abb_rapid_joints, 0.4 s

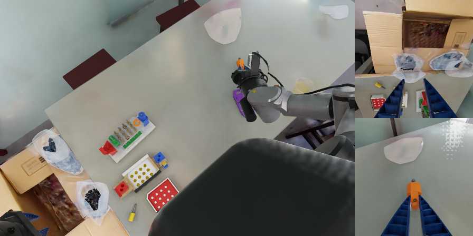R joints -10 -65 47 -81 29 47 37, 387 -567 46, 68 -53 -50, -61 -79 -1, 14. L joints -47 88 -51 -117 82 65 -48, 350 311 190, 15 -5 -99, 99 9 14, 35. Camera 142 -1 886, 28 -23 -93, -64 -76 0
T_ROB_R: MoveAbsJ [-9.5,-64.5,46.6,-80.9,29.3,46.7,36.7], vmax, fine, tool0;
T_ROB_R: g_MoveTo 14.1;
T_ROB_L: MoveAbsJ [-46.5,88.4,-50.9,-116.6,82.0,65.5,-47.8], vmax, fine, tool0;
T_ROB_L: g_MoveTo 34.8;

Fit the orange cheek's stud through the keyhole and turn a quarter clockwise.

T_ROB_R: MoveAbsJ [-8.8,-66.9,46.2,-84.5,27.2,48.3,35.6], vmax, fine, tool0;
T_ROB_R: g_MoveTo 1.7;
T_ROB_L: g_MoveTo 34.3;
